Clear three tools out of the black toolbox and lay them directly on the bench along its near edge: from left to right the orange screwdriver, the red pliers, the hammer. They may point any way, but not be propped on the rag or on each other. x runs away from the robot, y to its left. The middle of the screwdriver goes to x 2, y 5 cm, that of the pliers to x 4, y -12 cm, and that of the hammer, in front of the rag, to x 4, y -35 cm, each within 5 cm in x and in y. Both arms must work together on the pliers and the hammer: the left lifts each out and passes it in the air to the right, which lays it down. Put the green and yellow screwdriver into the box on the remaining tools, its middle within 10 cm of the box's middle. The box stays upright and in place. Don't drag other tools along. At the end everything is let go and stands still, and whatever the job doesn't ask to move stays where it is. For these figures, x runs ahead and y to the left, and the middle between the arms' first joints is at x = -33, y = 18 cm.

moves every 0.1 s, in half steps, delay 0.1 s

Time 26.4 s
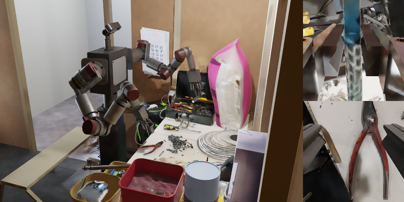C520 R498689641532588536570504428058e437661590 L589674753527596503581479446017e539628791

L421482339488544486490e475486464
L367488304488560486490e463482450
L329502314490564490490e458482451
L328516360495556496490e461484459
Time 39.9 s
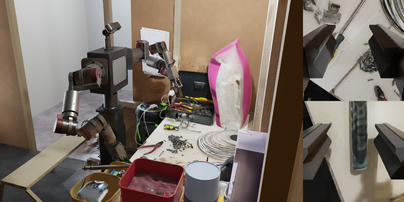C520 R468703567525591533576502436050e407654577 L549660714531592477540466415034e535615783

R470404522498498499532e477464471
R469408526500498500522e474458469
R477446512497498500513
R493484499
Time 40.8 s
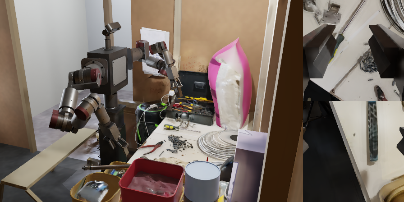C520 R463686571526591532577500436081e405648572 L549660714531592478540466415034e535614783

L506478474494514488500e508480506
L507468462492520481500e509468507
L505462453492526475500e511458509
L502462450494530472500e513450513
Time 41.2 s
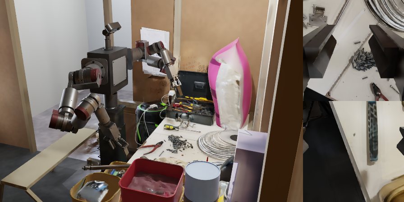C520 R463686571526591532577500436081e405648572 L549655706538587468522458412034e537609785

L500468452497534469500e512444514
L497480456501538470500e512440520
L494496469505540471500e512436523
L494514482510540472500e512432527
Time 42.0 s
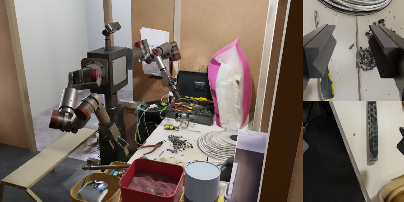C520 R463686571526591532577500436081e405648572 L547664701543579456458474413034e540585794

L527582585527518498500e501440537
L527580601526512506500e500444538
L523576608524508512500e499448540
L519566610519502515500e499452540
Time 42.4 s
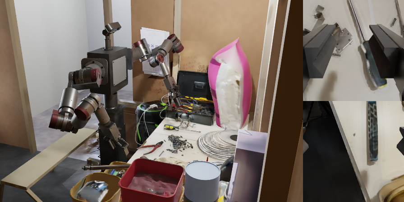C520 R463686571526591532577500436081e405648572 L551684724534589469449490415034e540573803

L509554607515498517500e499458540
L503542599511494519500e498464537
L495532586508492519500e497470533
L492524571505492517500e498476529
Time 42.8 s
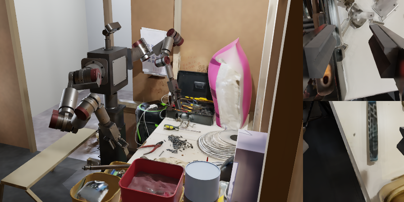C520 R463686571526591532577500436081e405648572 L551693742524594477452491413034e540566809

L490516554502492514500e497482523
L491510537500494510500e499486517
L495504519501496506500e500492510
L499502507e500498503
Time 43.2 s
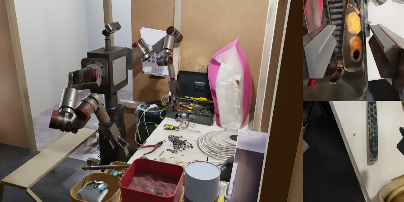C520 R463686571526591532577500436081e405648572 L549696751517596479456489411034e540563813

hold
hold
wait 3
L500504500
L500506500
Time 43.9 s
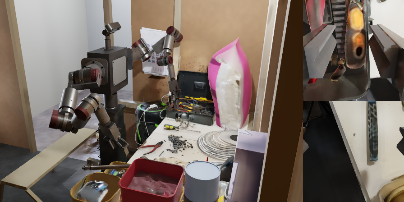C520 R463686571526591532577500436081e405648572 L549696751517596479456489411034e540563813

L500504500
L500504500e511512509
L501506498e512514510
L500506500
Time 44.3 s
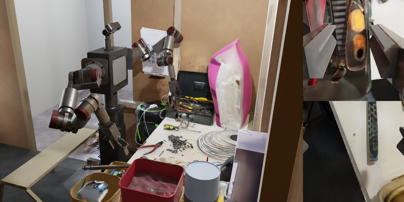C520 R463686571526591532577500436081e405648572 L549697751517596479456489411034e541565813

L500504500
L500504500
L500506500
L500506500
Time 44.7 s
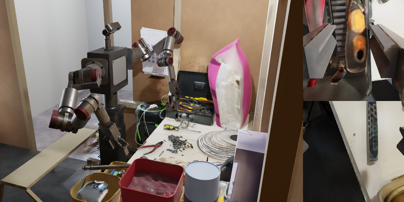C520 R463686571526591532577500436081e405648572 L549698751517596479456489411034e542566814

L498506499e511516509
L498504499e512516510
L500506500
L500506500
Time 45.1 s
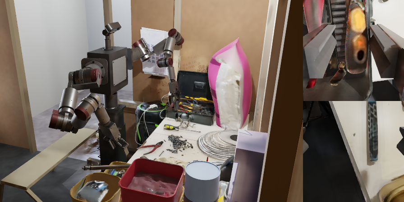C520 R463686571526591532577500436081e405648572 L549699751517596479457489411034e543568814

L500504500
L500504500
L500506500
L500506500e511516509
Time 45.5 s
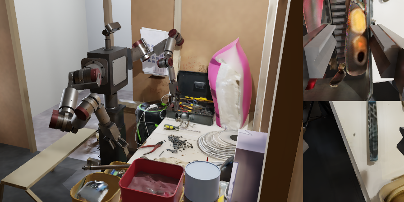C520 R463686571526591532577500436081e405648572 L549699751517596479456489411034e544569814

L500504500e512518510
L498506499
L500506500
L500506500
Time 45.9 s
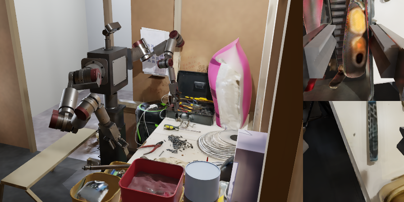C520 R463686571526591532577500436081e405648572 L549700751517596479456489411034e546572815

L500500500
L500500500
L500500500
L499498502
L499496502
hold
L500498500
L500498500
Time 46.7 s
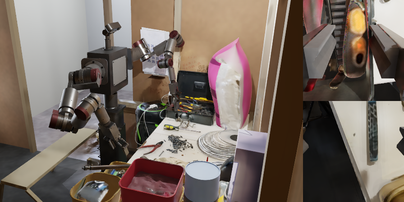C520 R463686571526591532577500436081e405648572 L550700751517596479457488411034e546572816

L500498500500500500465
L500498500500500500465
L500500500500500500476
L500500500500500500476
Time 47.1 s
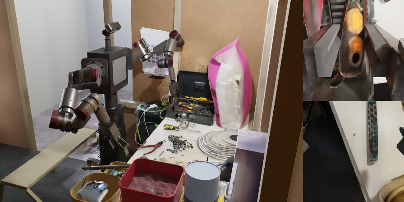C520 R463686571526591532577500436081e405648572 L549700751517596479457488411025e545571816

L499500502500500500476
L499480502
L500460500
L501438496
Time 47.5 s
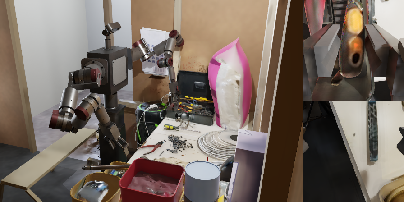C520 R463686571526591532577500436081e405648572 L549697751517596480457489411025e544569817

L500426490e483464525
L494424475e481470511
L488430464
L492458475
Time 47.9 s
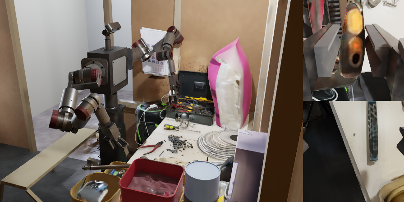C520 R463686571526591532577500436081e405648572 L548682747517596479457488410025e541563819

L496486492
L500500500
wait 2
L502500494501502498490e501502496
L503504477500510497490e502512484
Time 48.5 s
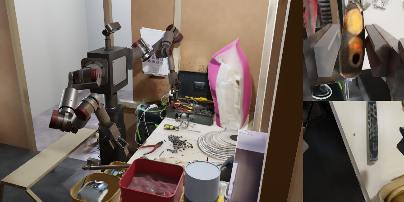C520 R463686571526591532577500436081e405648572 L548680745518596479455489411025e540562816

L503510454499518494490e507522469
L502516430501524493490e507536452
L493522410501530493490e509550438
L479530398499534494490e507562434
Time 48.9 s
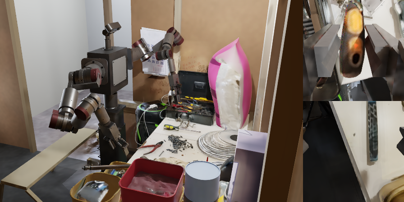C520 R463686571526591532577500436081e405648572 L549681731519595476441491420025e540569809

L465536387498538496490e503576428
L450542383497538498490e499586428
L436548385496536502490e492596427
L424552393496534505490e485602432
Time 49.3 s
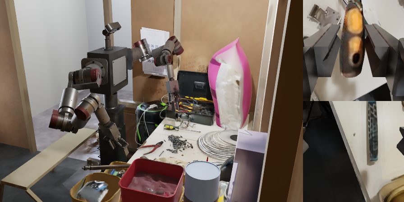C520 R463686571526591532577500436081e405648572 L541688707514594468420491440025e540585795

L416556407495528509490e478604438
L413560420497526510490e471602446
L415562440500522513490e465596454
L418562455500516516490e462590462
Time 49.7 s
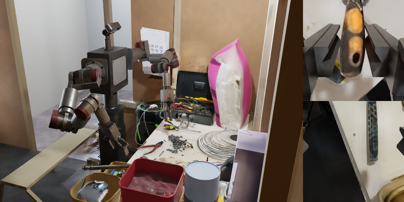C520 R463686571526591532577500436081e405648572 L526698689502593464411485457025e535604784

L424558470502512514490e464578471
L437550483503510512490e466564478
L451540491502506510490e473546486
L470526496501502506490e485528493
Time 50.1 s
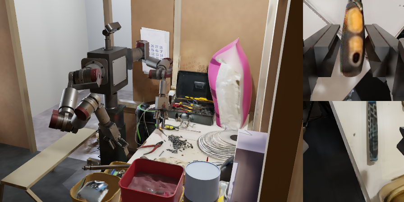C520 R463686571526591532577500436081e405648572 L513708684491593465409478464025e529617778

L486512499e494512498
L497504500
hold
hold
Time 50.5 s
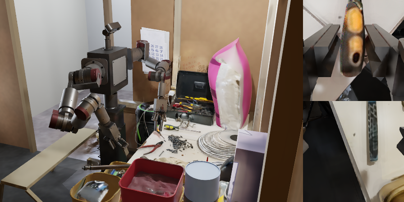C520 R463686571526591532577500436081e405648572 L512710684491593466409478464025e528619778

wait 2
L500504500
L500506500
L500504500
L500504500
L500506500
L500506500
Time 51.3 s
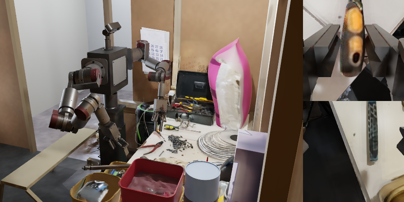C520 R463686571526591532577500436081e405648572 L512711684490593465409477464025e527620778

L498506499
Le500488497
L500502500e500488497
L504500498
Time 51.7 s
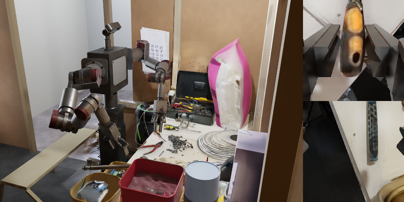C520 R463686571526591532577500436081e405648572 L511712684490593466409477464025e527620777

L502504501
L500506500
L500504500
L499504502
